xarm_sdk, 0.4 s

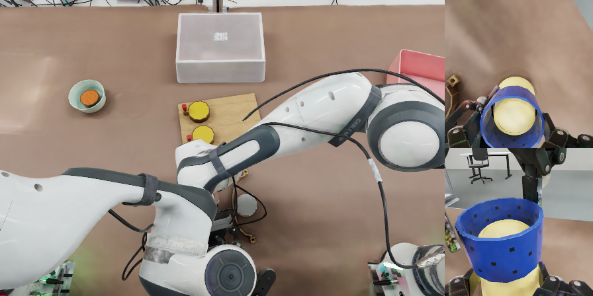R 6 -1 29, -87 -24 -44, -26 96 0, 69. L 3 -5 99, 1 3 -100, -79 61 1, 73. Camera 19 -15 867, 37 1 -93, 0 -100 0
right.set_servo_cartesian([5.8, -0.9, 29.5, 179.9, -64.0, -164.6])
right.set_gripper_position(690)
left.set_servo_cartesian([3.3, -4.6, 99.3, 179.6, 1.6, -127.7])
left.set_gripper_position(738)

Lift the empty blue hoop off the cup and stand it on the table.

right.set_servo_cartesian([5.7, -1.0, 29.5, 180.0, -64.0, -164.6])
right.set_gripper_position(668)
left.set_servo_cartesian([3.9, -2.0, 113.4, 179.6, 0.8, -132.2])
left.set_gripper_position(337)
